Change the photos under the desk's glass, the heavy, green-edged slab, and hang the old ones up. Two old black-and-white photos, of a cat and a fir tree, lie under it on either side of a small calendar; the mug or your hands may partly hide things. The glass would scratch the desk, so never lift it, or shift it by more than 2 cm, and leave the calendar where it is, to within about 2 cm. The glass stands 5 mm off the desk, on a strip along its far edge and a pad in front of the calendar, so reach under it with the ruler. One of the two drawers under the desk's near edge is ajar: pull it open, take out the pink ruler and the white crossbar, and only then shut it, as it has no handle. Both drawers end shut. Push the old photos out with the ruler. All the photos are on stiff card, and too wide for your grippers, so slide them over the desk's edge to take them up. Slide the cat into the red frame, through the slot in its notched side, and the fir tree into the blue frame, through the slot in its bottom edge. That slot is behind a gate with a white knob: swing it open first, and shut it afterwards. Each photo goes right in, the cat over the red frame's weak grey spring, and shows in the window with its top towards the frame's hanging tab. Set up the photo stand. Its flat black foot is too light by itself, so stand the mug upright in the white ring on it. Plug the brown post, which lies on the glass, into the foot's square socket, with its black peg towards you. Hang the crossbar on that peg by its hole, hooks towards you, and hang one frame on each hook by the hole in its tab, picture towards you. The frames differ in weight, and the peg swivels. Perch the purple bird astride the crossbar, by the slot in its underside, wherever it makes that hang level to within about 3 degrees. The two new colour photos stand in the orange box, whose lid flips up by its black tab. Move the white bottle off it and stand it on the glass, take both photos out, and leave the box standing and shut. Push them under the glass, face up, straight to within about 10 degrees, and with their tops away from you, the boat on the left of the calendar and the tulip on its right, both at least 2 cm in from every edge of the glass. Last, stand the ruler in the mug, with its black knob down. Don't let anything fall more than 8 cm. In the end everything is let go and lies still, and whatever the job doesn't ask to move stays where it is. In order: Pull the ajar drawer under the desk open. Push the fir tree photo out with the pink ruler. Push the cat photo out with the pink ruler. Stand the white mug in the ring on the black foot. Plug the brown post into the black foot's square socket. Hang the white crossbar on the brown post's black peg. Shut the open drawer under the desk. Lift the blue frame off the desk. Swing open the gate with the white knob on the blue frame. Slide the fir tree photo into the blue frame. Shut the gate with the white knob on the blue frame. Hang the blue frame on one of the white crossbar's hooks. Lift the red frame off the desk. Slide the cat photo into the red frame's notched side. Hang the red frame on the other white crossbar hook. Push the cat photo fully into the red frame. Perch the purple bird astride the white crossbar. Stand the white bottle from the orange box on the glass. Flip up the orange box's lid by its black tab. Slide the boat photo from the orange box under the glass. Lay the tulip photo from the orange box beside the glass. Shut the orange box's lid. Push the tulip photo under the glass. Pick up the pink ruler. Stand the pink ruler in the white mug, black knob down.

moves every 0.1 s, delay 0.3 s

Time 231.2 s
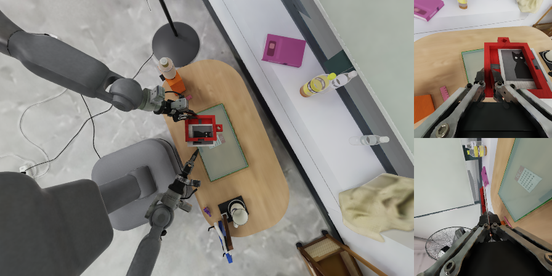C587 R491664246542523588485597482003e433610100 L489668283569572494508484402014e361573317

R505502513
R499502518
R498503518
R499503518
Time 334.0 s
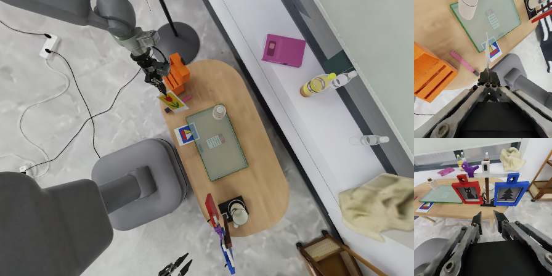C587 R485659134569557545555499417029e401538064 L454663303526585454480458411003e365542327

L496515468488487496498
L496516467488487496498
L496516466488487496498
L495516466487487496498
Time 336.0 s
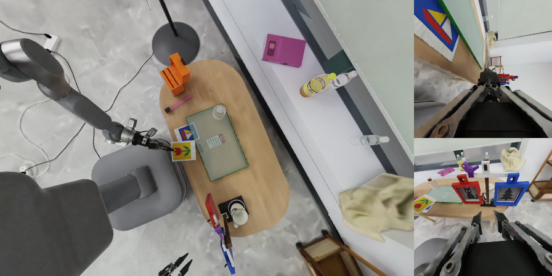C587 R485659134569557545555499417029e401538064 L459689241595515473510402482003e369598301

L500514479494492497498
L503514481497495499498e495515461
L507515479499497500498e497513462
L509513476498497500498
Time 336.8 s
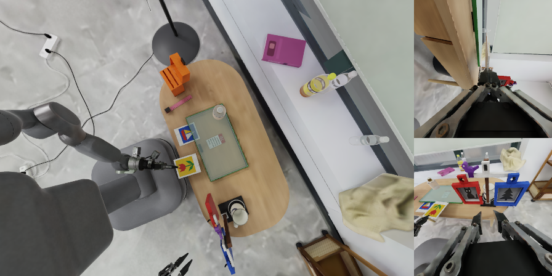C587 R485659134569557545555499417029e401538064 L463699219600504493504400502003e368618265

L505504492e499503485
L502505496
L501504496
L502503495
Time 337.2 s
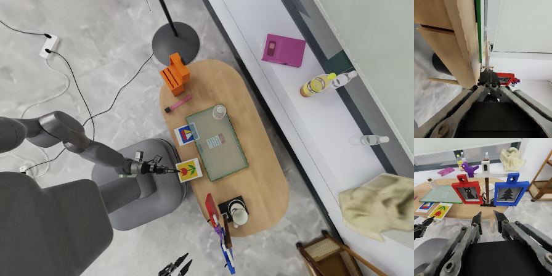C587 R485659134569557545555499417029e401538064 L465701213600503492504400502003e370620259

L502503494
L503502494
L502501498
hold
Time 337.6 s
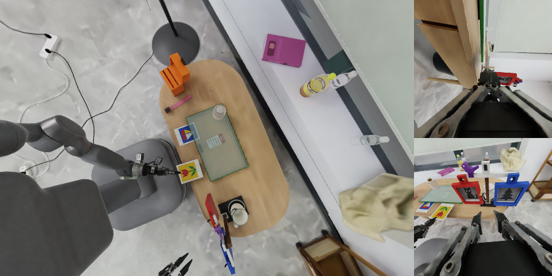C587 R485659134569557545555499417029e401538064 L466703211600504493504400502003e370620255

hold
hold
hold
hold
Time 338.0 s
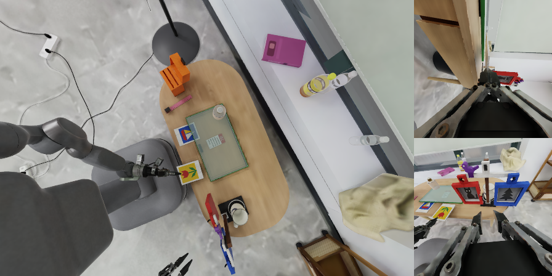C587 R485659134569557545555499417029e401538064 L466703210600504493504400502003e371621253

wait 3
L501506500
L501510500
L501510500
L500509501
L500509501
L500509500
L500508500
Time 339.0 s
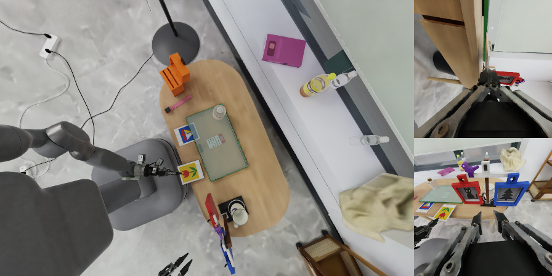C587 R485659134569557545555499417029e401538064 L467706210600504493504400502003e374622250

L501507501
L503505501e504501489
L502502501
L500502502
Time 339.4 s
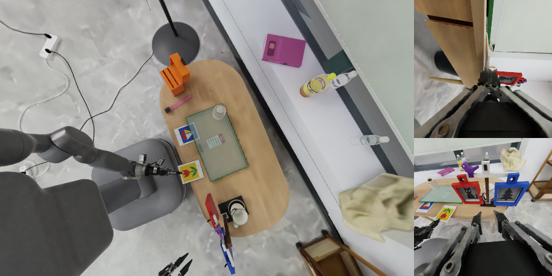C587 R485659134569557545555499417029e401538064 L467709210600504493504400502003e377622246

L498502499
L498501499
L498501499
L498501499
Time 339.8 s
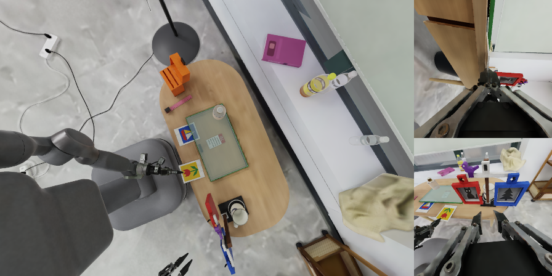C587 R485659134569557545555499417029e401538064 L468709211600504493504400502003e377623245

L498501499
L498501499
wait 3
L500501500500499500540
L500501500500499500540
L501500499499500500540
L501499499499500500532
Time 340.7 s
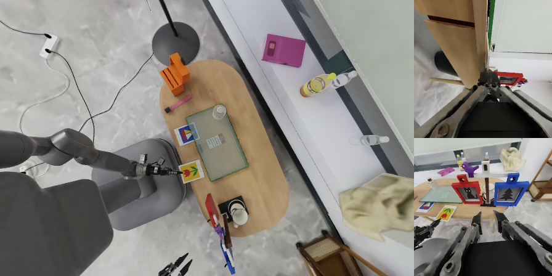C587 R485659134569557545555499417029e401538064 L467710211600504493504400502006e377623244

L501498500500500499520
L501498500500500499511
hold
L502498499
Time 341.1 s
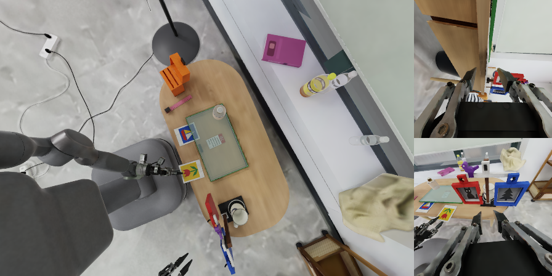C587 R485659134569557545555499417029e401538064 L467710211600504494504400502053e377623244

L502498499
L502498499
L502500499500500505500
L503501499501500510500
L503496497500500512500
L505494494499500513500
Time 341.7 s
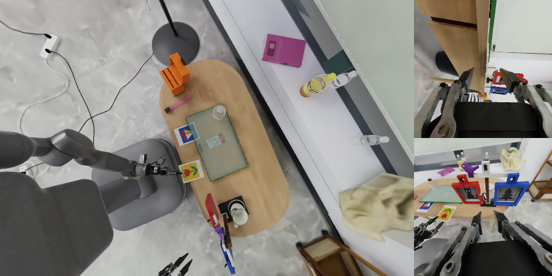C587 R485659134569557545555499417029e401538064 L467711211600506494507400502060e376622246

L505492493499501514500
L504493494500501514500
L506493494500500514500e490491522
L507493495500500514500e492492517
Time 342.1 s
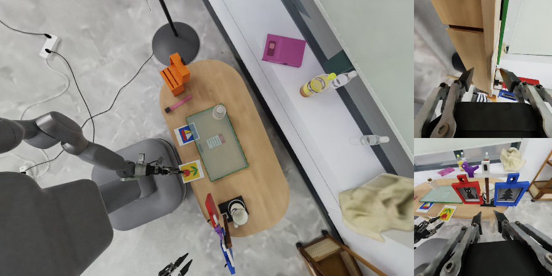C587 R485659134569557545555499417029e401538064 L467714212596528495528404499060e367619260

L507496499500499511500
L507499500500500508500
L506499499500501504500
L505500500e493500493
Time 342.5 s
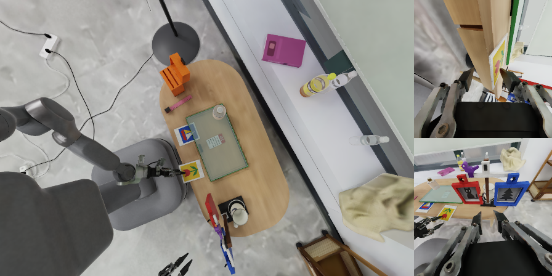C587 R485659134569557545555499417029e401538064 L467715211587549495549413498060e363615269

L504504500e489501486
L503507502
L502506502
L502503501
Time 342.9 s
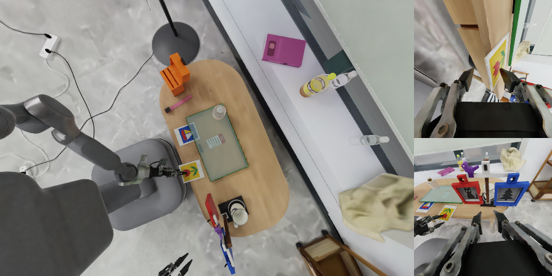C587 R485659134569557545555499417029e401538064 L469715211584554494554416497060e363615270

L501502500e498501495
Le497500495
hold
L500502500
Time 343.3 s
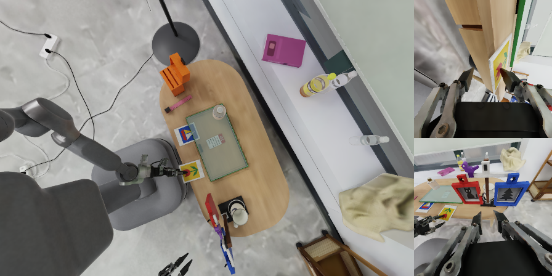C587 R485659134569557545555499417029e401538064 L469717211584554494554416497061e362615268

L500503500
L500503500
L500503500e497500495
L499503500e497500495
L499503501
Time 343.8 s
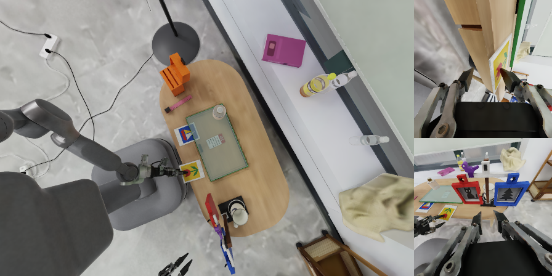C587 R485659134569557545555499417029e401538064 L470717211584554494554416498061e361615267

L499503501
L498503500
L498503500
L499503501
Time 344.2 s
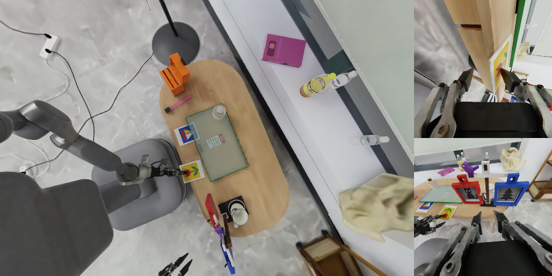C587 R485659134569557545555499417029e401538064 L470717211584553494553415498061e361615266

L499503501
L498503500
L498503500
L499503501
L499503501
L498503500
L498503500
L499503501
L499503501
L498503500
L499503500
L499503501
L505503503
L512503506
L517503508
L517502510e502503494
L517502510e501502492
L515502510
L509498506
